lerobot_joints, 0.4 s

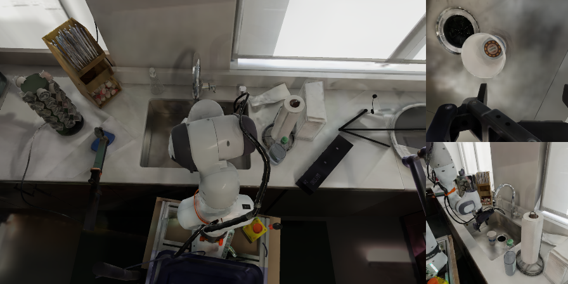R joints 15 6 7 -163 3 178 -96, 366 149 57, 14 8 -99, -90 -41 -16, 88. Camera -188 -7 1278, 43 6 -90, 18 -98 2
{"j1.pos": 15.0, "j2.pos": 5.7, "j3.pos": 6.6, "j4.pos": -163.2, "j5.pos": 2.5, "j6.pos": 177.7, "j7.pos": -96.3, "grip.pos": 99}

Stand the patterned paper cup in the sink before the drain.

{"j1.pos": 14.9, "j2.pos": 5.0, "j3.pos": 7.0, "j4.pos": -163.5, "j5.pos": 3.3, "j6.pos": 177.1, "j7.pos": -96.5, "grip.pos": 100}
